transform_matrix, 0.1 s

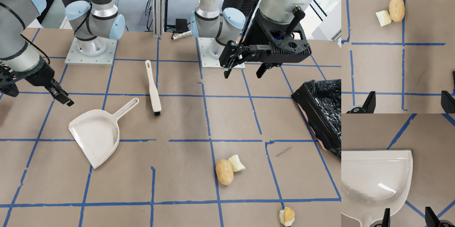R 463 -316 174, 1 17 -99, -77 -63 -12, 49. L 500 239 357, 0 2 -100, 2 -100 -2, 88. Camera 818 18 705, -49 6 -87, 2 100 6
right matrix: 0.643 -0.766 0.011 0.463 -0.756 -0.632 0.169 -0.316 -0.123 -0.117 -0.985 0.174; gripper: 0.049
left matrix: 1.000 0.015 -0.002 0.500 0.015 -1.000 0.021 0.239 -0.001 -0.021 -1.000 0.357; gripper: 0.088

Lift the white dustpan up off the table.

right matrix: 0.404 -0.912 0.075 0.445 -0.898 -0.380 0.220 -0.318 -0.172 -0.156 -0.973 0.118; gripper: 0.050
